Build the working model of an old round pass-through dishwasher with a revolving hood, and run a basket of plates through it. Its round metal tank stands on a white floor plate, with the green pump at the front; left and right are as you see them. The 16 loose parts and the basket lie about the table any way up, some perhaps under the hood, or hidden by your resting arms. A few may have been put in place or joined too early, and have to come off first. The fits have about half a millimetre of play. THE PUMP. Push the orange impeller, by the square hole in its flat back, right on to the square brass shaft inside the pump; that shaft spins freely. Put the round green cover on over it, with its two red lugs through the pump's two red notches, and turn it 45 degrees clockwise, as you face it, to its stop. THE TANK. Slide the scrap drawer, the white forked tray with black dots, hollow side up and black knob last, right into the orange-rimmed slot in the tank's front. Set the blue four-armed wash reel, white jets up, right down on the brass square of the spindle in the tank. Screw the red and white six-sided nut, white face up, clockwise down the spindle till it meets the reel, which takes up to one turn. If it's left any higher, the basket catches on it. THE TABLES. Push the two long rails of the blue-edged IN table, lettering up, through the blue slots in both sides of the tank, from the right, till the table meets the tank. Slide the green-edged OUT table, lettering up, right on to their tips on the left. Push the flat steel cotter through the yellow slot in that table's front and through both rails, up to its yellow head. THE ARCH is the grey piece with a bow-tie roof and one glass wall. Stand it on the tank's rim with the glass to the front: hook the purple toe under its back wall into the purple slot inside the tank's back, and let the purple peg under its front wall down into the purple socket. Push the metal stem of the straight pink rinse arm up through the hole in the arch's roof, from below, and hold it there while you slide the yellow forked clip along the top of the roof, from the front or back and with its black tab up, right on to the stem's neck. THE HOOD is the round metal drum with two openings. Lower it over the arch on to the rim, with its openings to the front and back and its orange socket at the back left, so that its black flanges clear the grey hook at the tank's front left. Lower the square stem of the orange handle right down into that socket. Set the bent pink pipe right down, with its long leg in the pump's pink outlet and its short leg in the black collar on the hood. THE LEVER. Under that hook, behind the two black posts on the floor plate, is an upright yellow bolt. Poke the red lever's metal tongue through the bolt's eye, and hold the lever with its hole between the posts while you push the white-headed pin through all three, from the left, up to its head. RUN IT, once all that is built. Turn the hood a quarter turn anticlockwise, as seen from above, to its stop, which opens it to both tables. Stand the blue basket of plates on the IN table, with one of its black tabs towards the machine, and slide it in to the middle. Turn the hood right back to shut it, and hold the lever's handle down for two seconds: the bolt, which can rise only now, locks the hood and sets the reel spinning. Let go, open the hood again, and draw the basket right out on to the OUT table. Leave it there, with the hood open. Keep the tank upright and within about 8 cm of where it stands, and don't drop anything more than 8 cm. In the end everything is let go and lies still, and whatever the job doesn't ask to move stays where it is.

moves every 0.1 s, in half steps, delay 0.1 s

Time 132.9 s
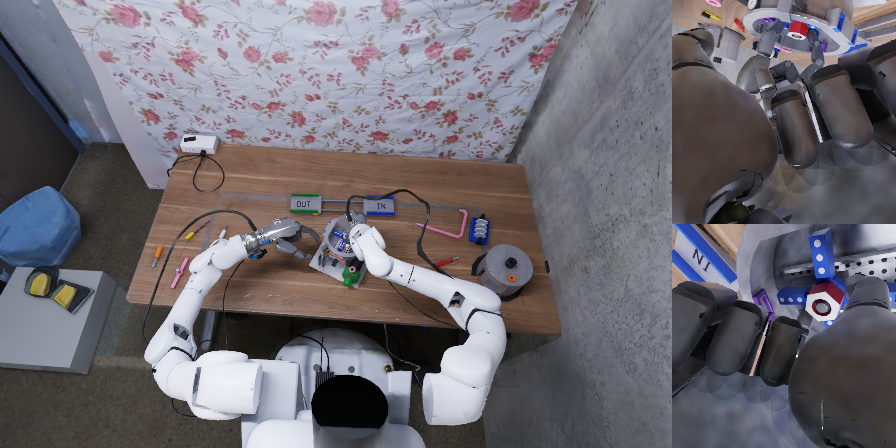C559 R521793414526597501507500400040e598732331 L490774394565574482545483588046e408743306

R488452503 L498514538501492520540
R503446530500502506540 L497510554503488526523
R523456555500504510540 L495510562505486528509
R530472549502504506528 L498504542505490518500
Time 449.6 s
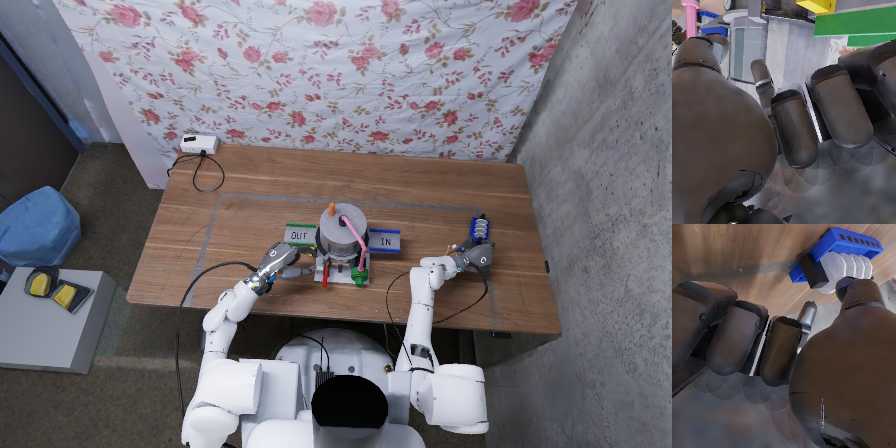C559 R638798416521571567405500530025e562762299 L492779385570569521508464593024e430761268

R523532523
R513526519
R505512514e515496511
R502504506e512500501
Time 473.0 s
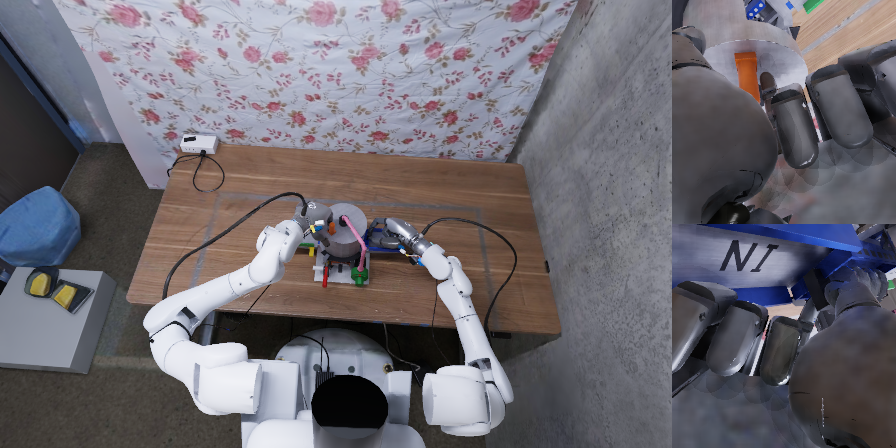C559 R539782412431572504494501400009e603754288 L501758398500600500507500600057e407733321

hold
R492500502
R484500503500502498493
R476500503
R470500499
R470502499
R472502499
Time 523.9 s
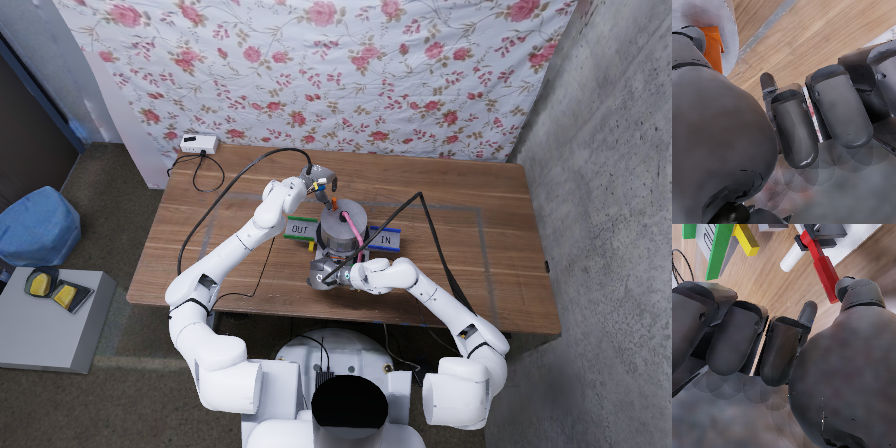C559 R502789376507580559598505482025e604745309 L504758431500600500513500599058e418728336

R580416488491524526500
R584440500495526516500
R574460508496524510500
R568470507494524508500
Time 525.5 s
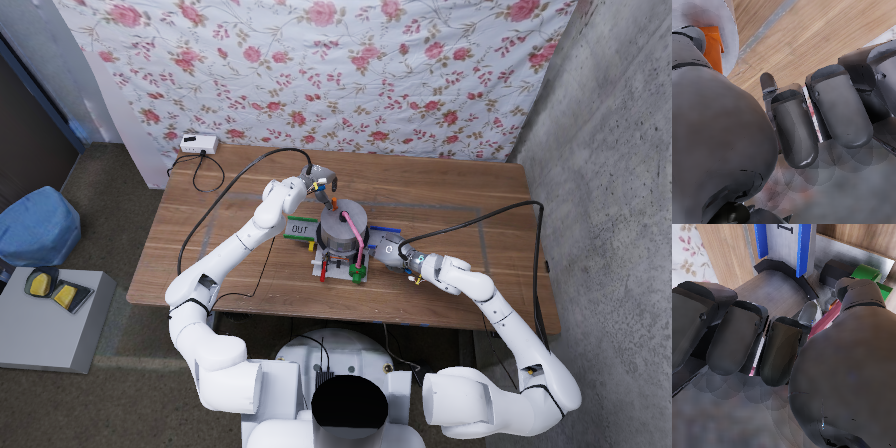C559 R548770384514590541570520432025e628729282 L504758431500600500513500599058e418728336

R542504532496514510500
R525502519498508506500
R519500515498506506500
R517500515498506508500
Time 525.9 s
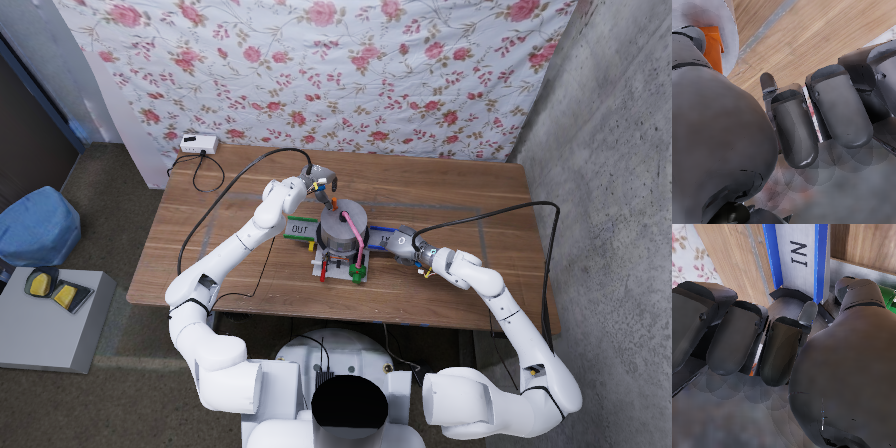C559 R555770389512592538563522426025e628729281 L504758431500600500513500599058e418728336

R519502517498508506500
R515502513498506504500
R511500512498504504500
R511498512500504504500
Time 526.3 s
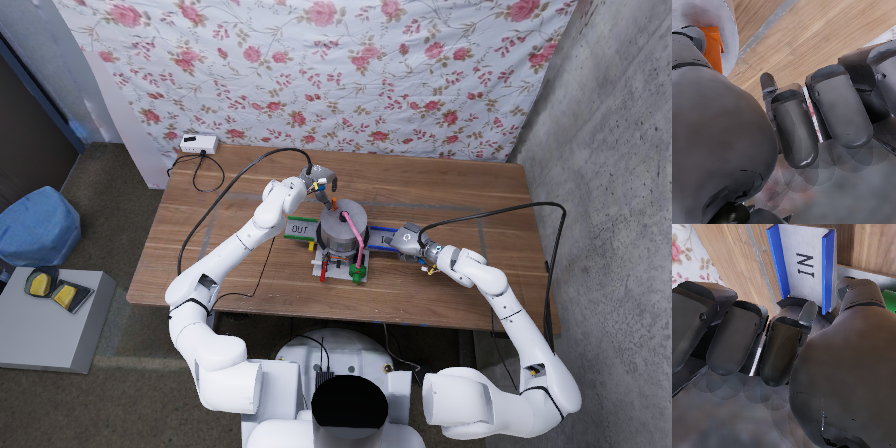C559 R558771392511593536560523423025e628729281 L504758431500600500513500599058e418728336

R511500512500504504500
R511500512498504504500
R508500508
R502498504
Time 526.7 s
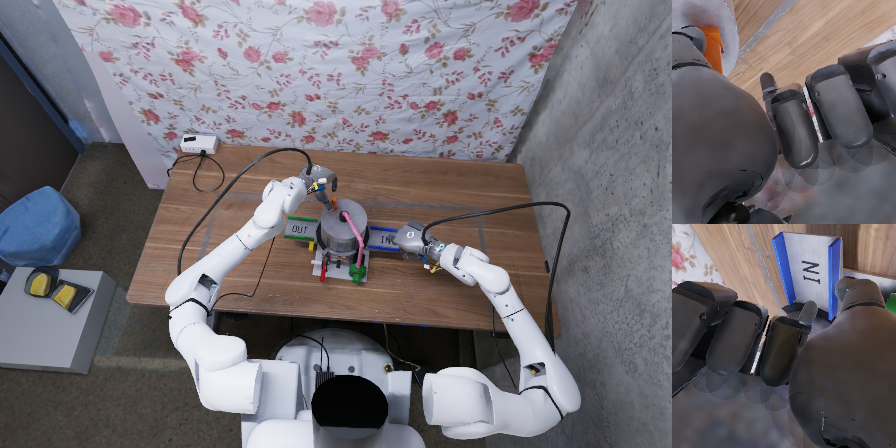C559 R561771394509593535557524421025e628730281 L504758431500600500513500599058e418728336

hold
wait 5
L503500482
L508500464
L512502453498502502500
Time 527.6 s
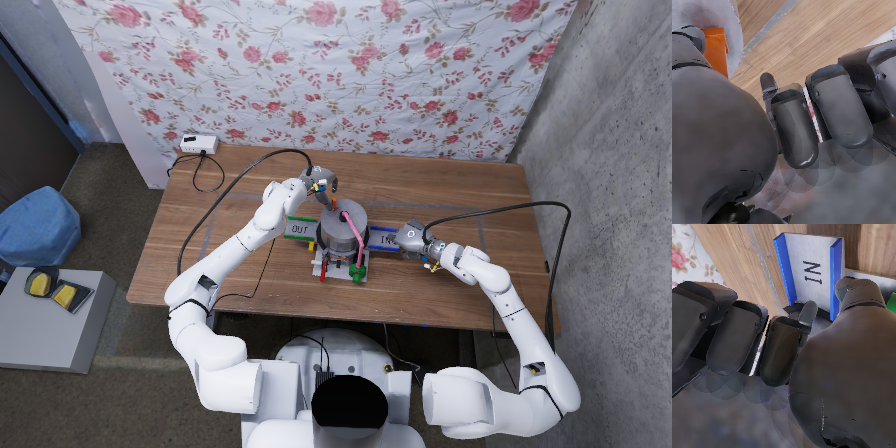C559 R561771394509593535557524421025e628730282 L504758429500600500513500599058e418728335

L512502453
L504500464
L497502472
L487502481
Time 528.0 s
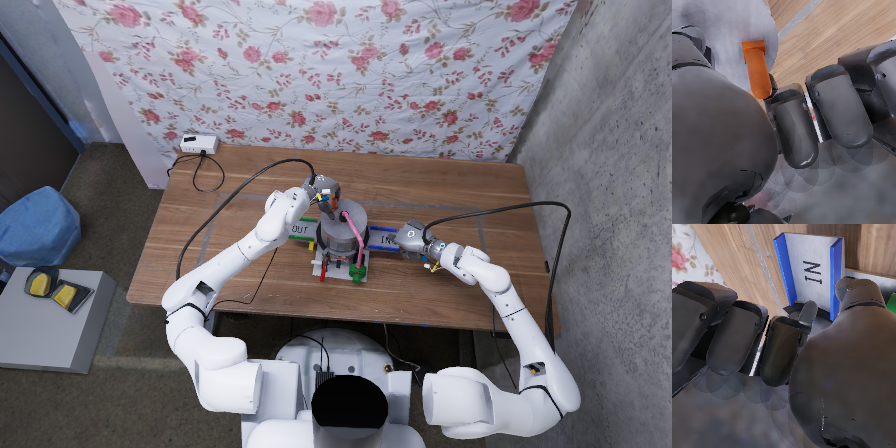C559 R561771394509593535557524421025e628730282 L506758421499600500514501599058e416730333

L481500483
L485502489
L487502489
L489502486
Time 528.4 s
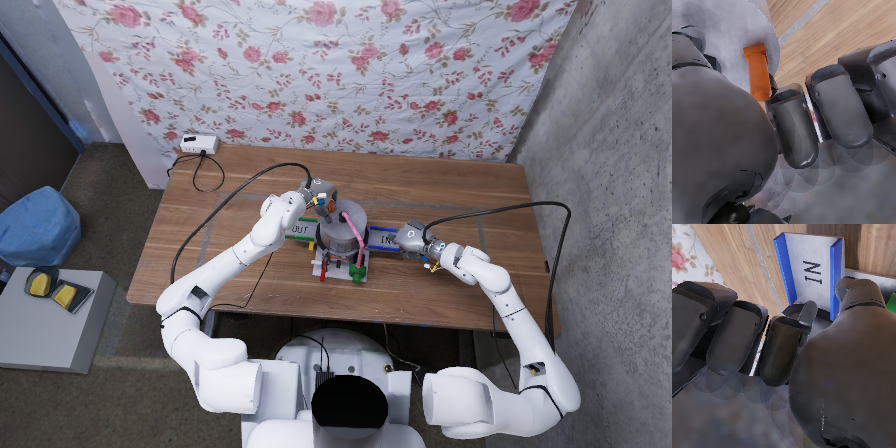C559 R561771394509593535557524421025e628730282 L503758418499600500514500599058e413730330

L489502486
L489502486
L489502486
L489502484
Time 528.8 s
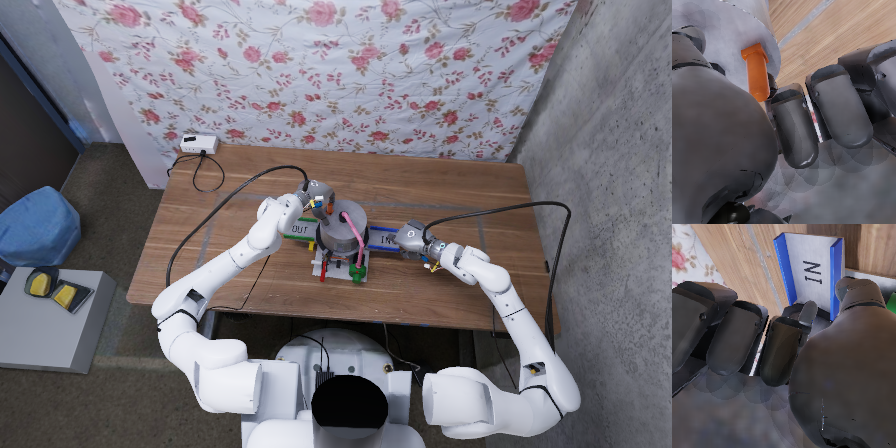C559 R561771394509593535557524421025e628730282 L501757416499600500514500599058e411730328

L493502488
L496502494
L498502496
hold
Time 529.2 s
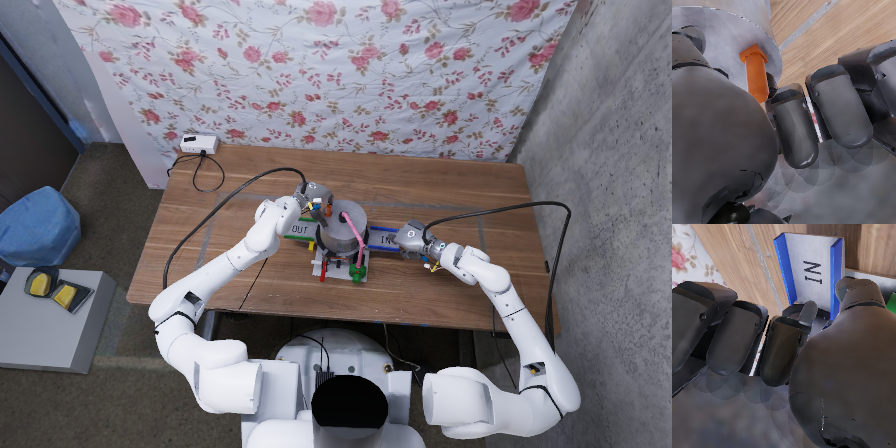C559 R561771394509593535557524421025e628730282 L500758415499600500514500599058e410730327

hold
hold
L495502488
L493502478500498500500
L495502474
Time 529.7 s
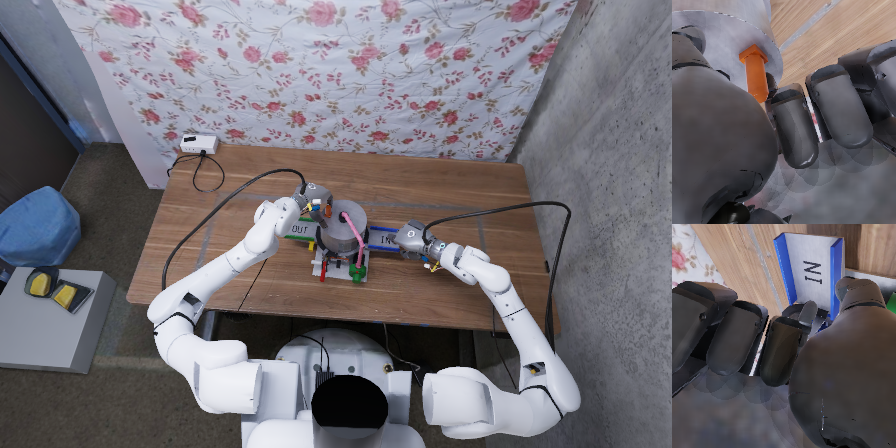C559 R561771394509593535557524421025e628730282 L500757413499600500514500599058e409730326

L497502478
L497502482
L497502484
L499502484
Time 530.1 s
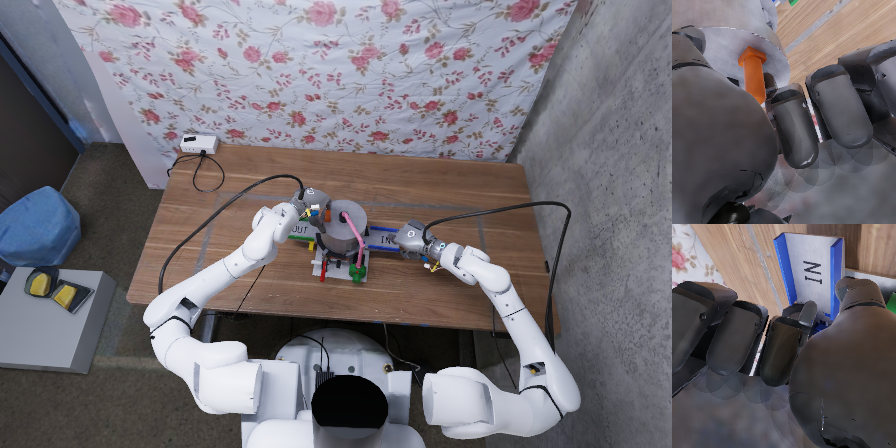C559 R561771394509593535557524421025e628730282 L499758409499600500513500599058e407730324

L501502484
L501500486
L500500492
hold
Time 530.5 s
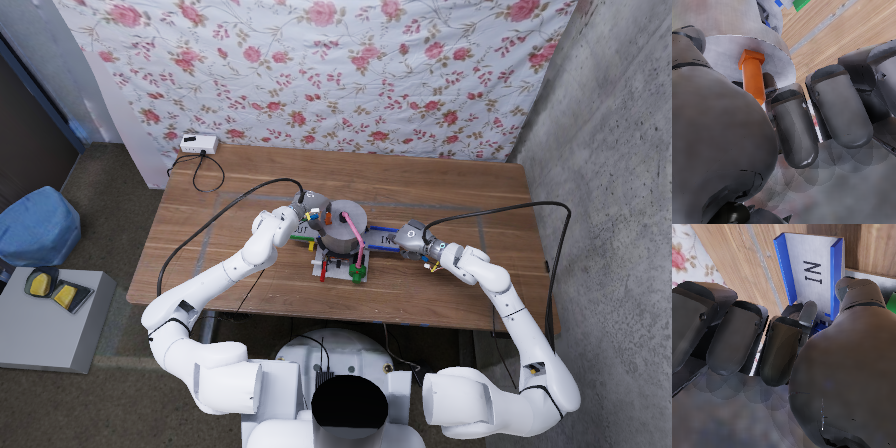C559 R561771394509593535557524421025e628730282 L499758407499600500513500599058e407731323

hold
hold
hold
L504500490
L507500480
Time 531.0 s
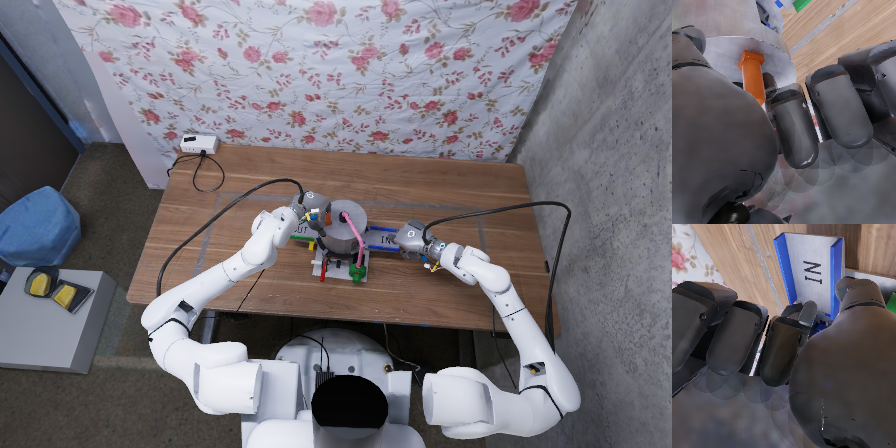C559 R561771394509593535557524421025e628730282 L499758407499600500513500599058e406731322

L509502478
L509502480
L507502484
L507502488
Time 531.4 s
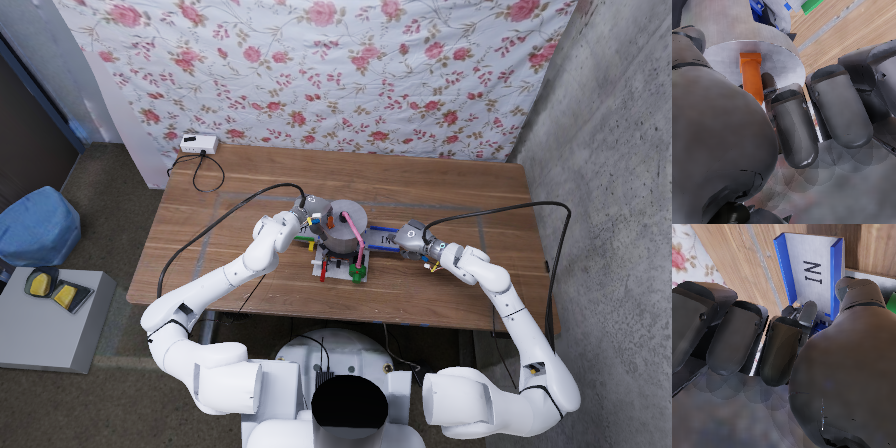C559 R561771394509593535557524421025e628730282 L500758403499600500513500599058e406731322

L508502490
L504502498
L500502506
L498502508
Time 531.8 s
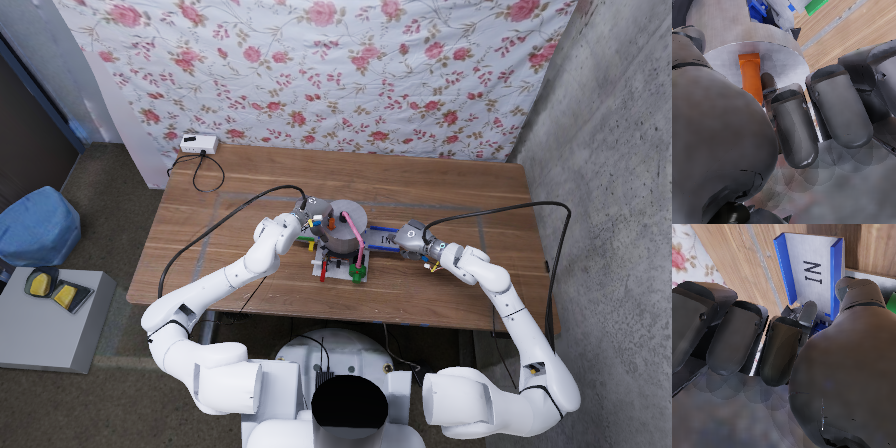C559 R561771394509593535557524421025e628730282 L500758402499600500513500599058e406731321

L498498508
L498496506
L500496506
L500496504
L500496504
L500496504
L500496504
L500496504
L500496504
hold
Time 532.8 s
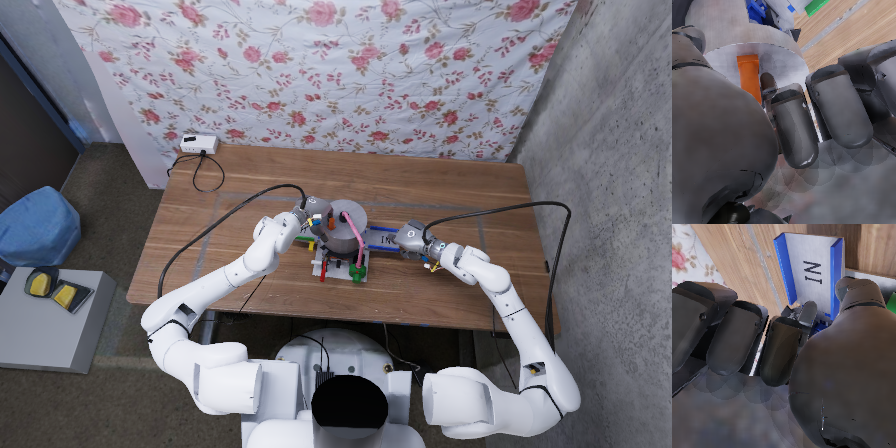C559 R561771394509593535557524421025e628730282 L500758403499600499513501599058e406731322

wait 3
L500476500
L500452500
L496440500500498492500
L490446498499498486500
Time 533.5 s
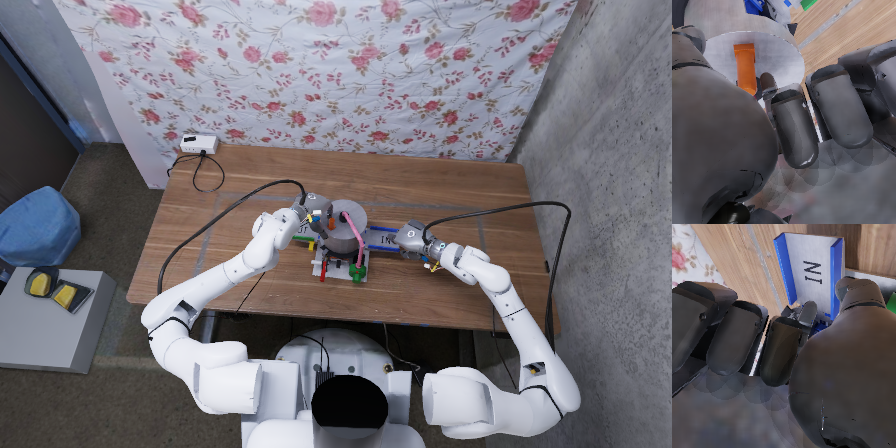C559 R561771394509593535557524421025e628730282 L500753403500600499513501599058e406730322

L474488499497494478466
L464526498495494470466
L460560492492496468490
L460568496492496466500
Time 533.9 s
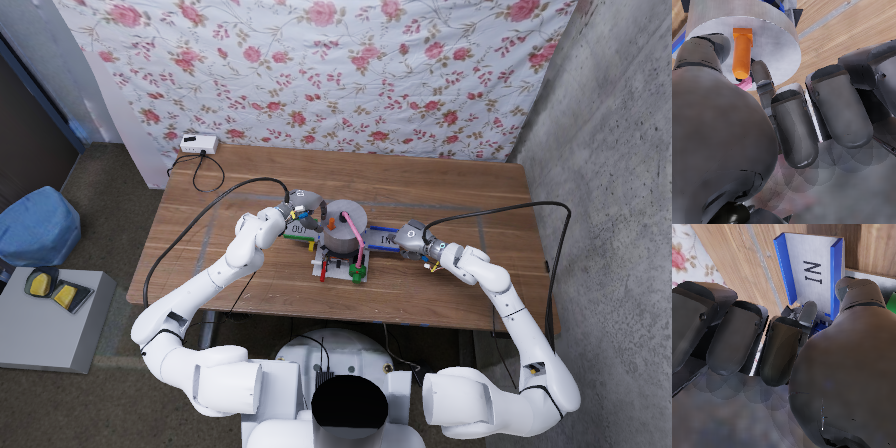C559 R561771394509593535557524421025e628730282 L497750403519598498512500599023e402732314

L464574496492496466500
L464576498492496466500
L476570505492500466500
L485562515492500466500
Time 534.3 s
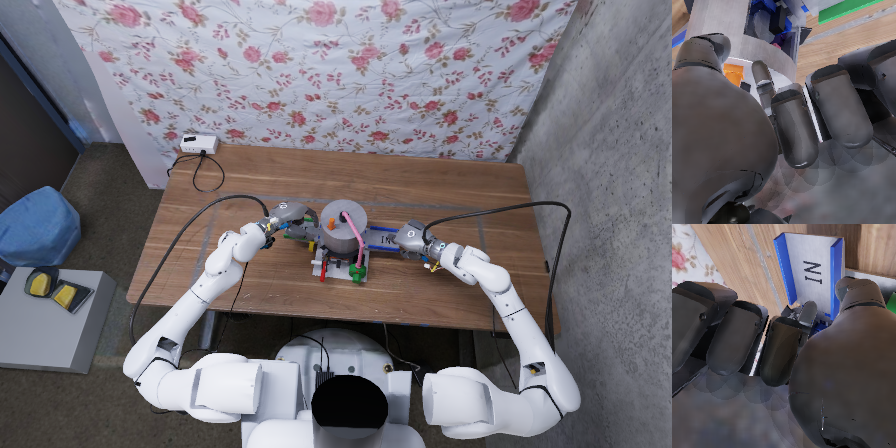C559 R561771394509593535557524421025e628730282 L492760402540592496511500599023e400738298

L491536512495498480500
L499526516495498484500
L511514520499502480500
L509518524497502482500
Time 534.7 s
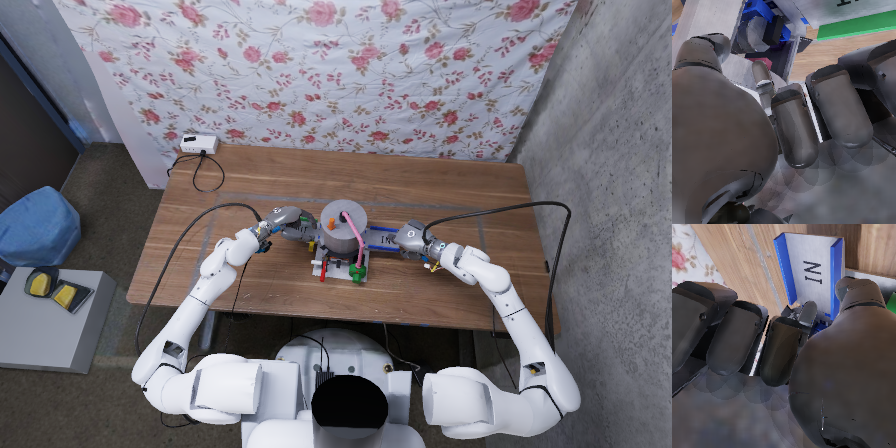C559 R561771394509593535557524421025e628730282 L491769406557582493512500599023e404743296

L505514520497500486500
L505508516499500488500
L507508512498502490500
L507508514498500490500
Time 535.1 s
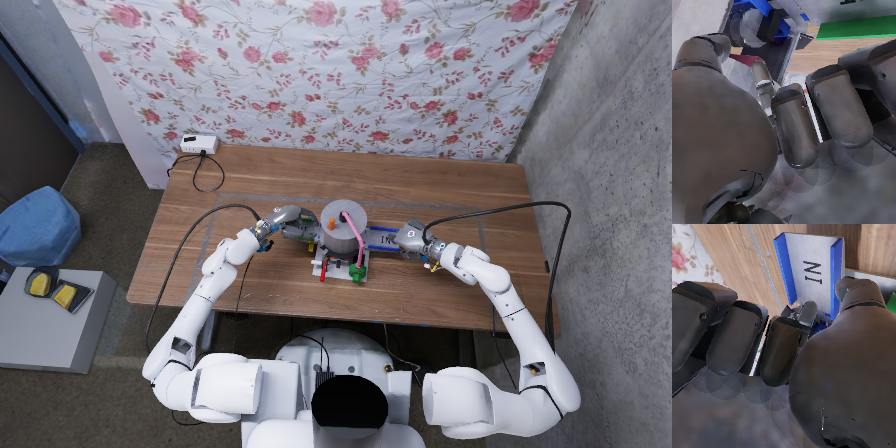C559 R561771394509593535557524421025e628730282 L492771410565576492513500599023e408746299

L507506514500500490500
L507506512500502490500
L504506508498502494500
L502504504
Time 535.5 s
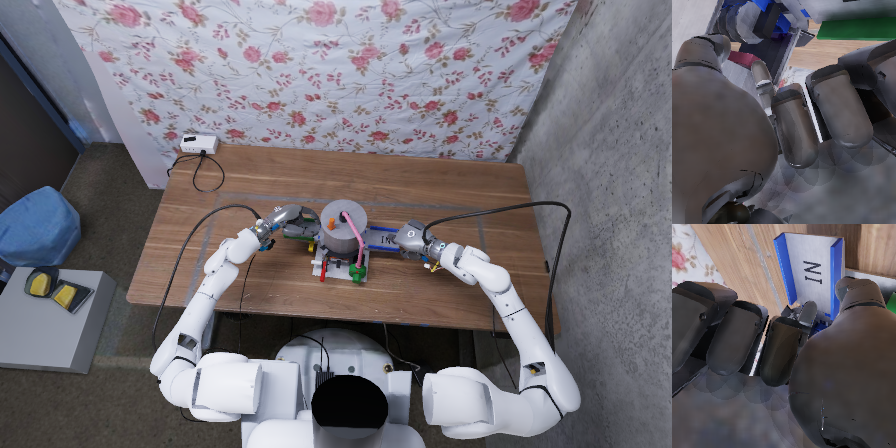C559 R561771394509593535557524421025e628730282 L493772412569572491513500599024e410748301

hold
hold
hold
L513516513
L523528525
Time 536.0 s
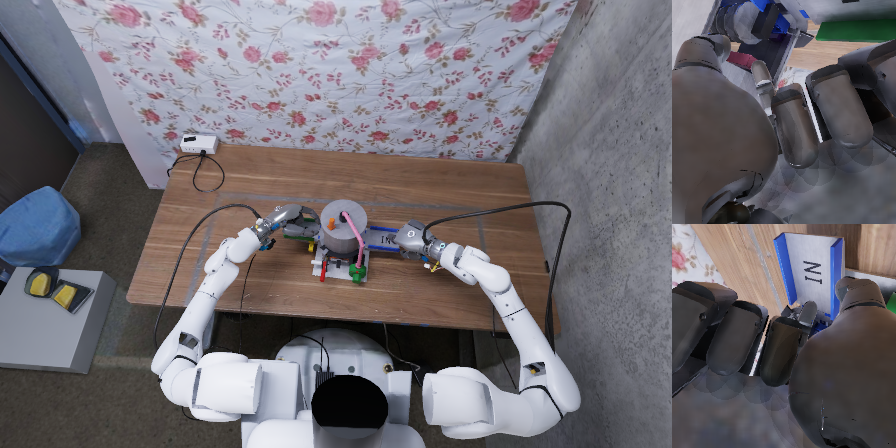C559 R561771394509593535557524421025e628730282 L494773413570571490513500599024e411748302

L523526523500502500500
L521520517
L517520515
L516518509
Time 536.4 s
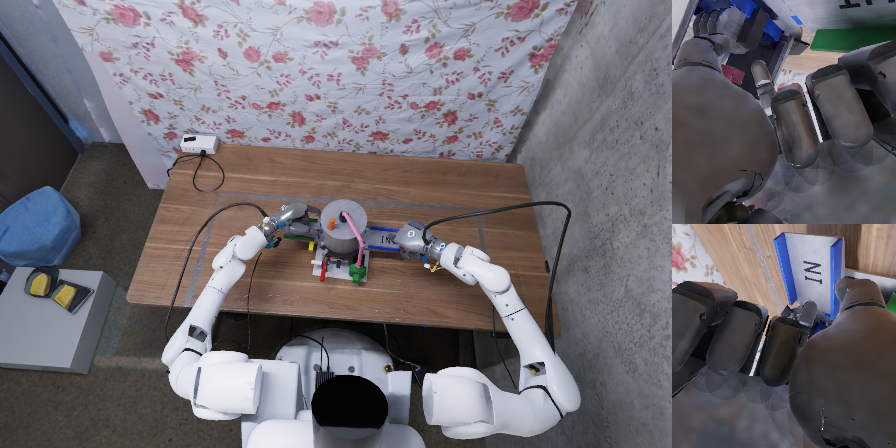C559 R561771394509593535557524421025e628730282 L498778417570571490514500599024e416749307

L512516507
L508510506502502500500
L508508504
L508508502
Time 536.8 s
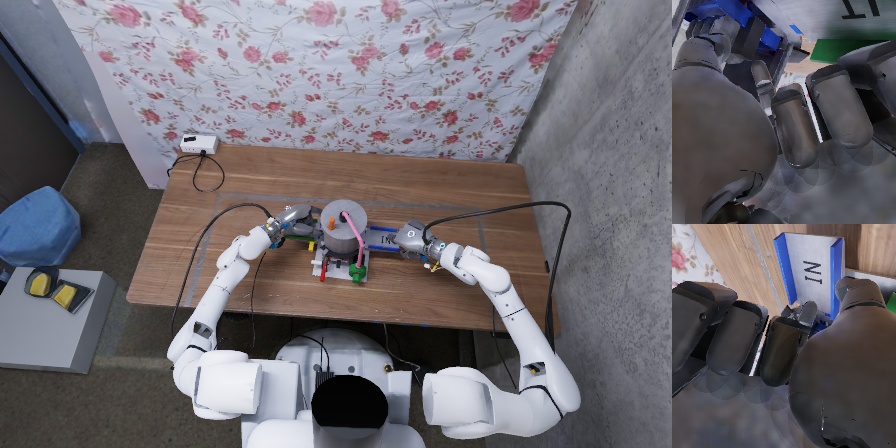C559 R561771394509593535557524421025e628730282 L500781418570571489515500599024e418750309

L510510500
L512512499
L508508500
L504504500
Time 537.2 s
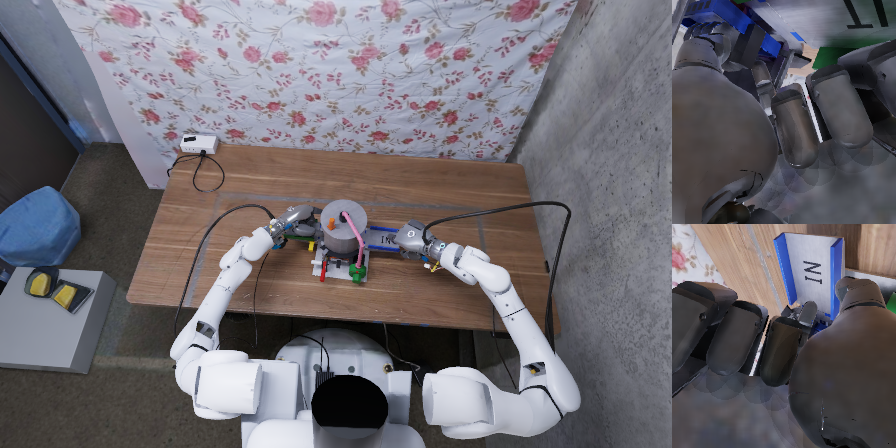C559 R561771394509593535557524421025e628730282 L502783418569571489515500599024e419750310

hold
L500500500500500500475
L500500500500500500475
L500500500500500500494
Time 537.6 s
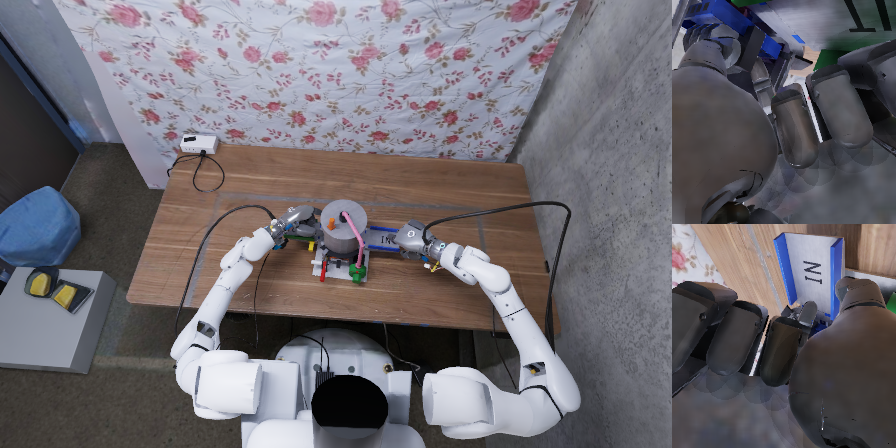C559 R561771394509593535557524421025e628730282 L503783418570571489515500599009e420750310

L500500500500500500494
L500500500500500500494
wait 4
L490498498
L480496499502500498494
L472498501
L474504503
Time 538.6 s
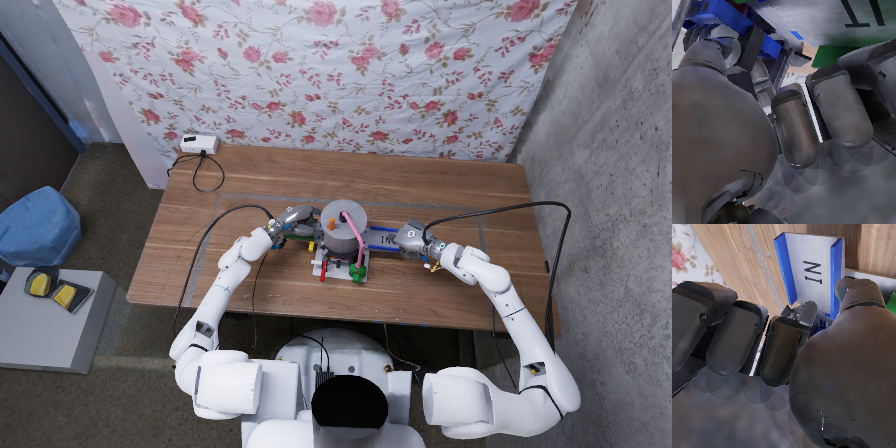C559 R561771394509593535557524421025e628730282 L501782418570571490516499599009e419750310

L478504503
L484502501
L484500503
L482500503
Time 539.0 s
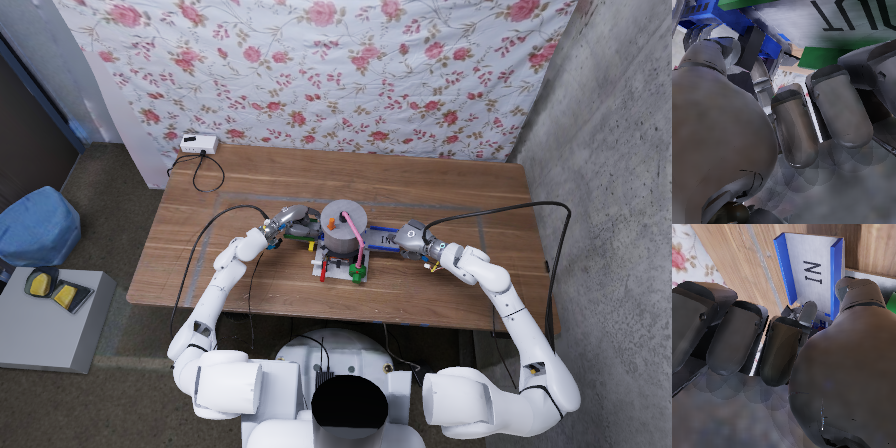C559 R561771394509593535557524421025e628730282 L497782418570570490516499599009e418749310

L482500503
L486500503
L492502502
L494502502
